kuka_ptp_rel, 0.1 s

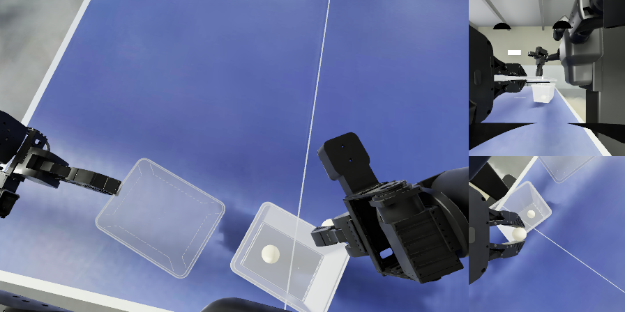R joints -103 -54 98 -139 -169 38 -76, 261 -111 179, 9 6 -99, 58 -81 0, 38. L joints 5 85 -11 -92 -96 -70 87, 246 308 179, -4 -100 0, -1 0 -100, 9. Camera 148 47 752, 34 8 -94, 22 -98 0

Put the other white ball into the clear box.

R: PTP_REL {A1 -1.85, A2 1.73, A3 1.74, A4 -1.78, A5 -1.06, A6 -2.82, A7 0.67}
R: GRIP(31.8)
L: GRIP(0.0)
